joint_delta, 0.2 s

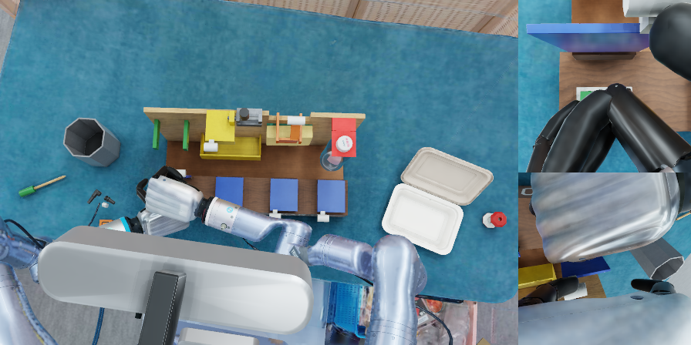R joints 71 -103 24 -79 -105 35 -46, 337 185 185, 32 39 -87, -22 92 33, 59, tips -20 85 127, -34 130 146, -35 76 91, -47 74 74, -60 69 60. L joints -49 -82 26 -91 94 72 69, 315 171 75, 44 5 -90, 12 -99 0, 45, tips 10 91 125, 30 123 148, 31 83 91, 43 85 73, 56 79 58. Camera 228 -37 1107, 17 3 -98, 16 -99 0

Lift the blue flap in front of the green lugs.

R500500500500500500500506t500500500i500499500 L503498496495493499505483
